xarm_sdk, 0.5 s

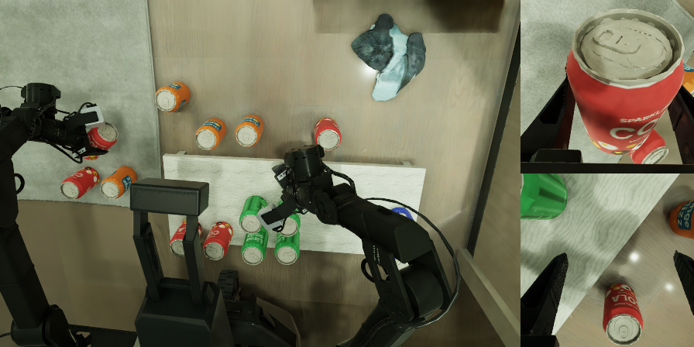R 257 -165 207, -26 33 -91, 80 60 -1, 87. L 312 333 129, -37 -27 -89, -78 -43 46, 66. Camera 603 -185 1014, -37 10 -92, 3 -99 -11
right.set_servo_cartesian([257.4, -164.9, 207.2, -179.6, -25.0, 126.9])
right.set_gripper_position(730)
left.set_servo_cartesian([312.4, 332.9, 128.9, 152.5, -3.0, -59.5])
left.set_gripper_position(554)

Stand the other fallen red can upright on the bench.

right.set_servo_cartesian([348.4, -260.6, 145.1, -180.1, -19.9, 136.2])
right.set_gripper_position(737)
left.set_servo_cartesian([229.3, 219.3, 166.1, 136.7, -35.0, -81.2])
left.set_gripper_position(214)
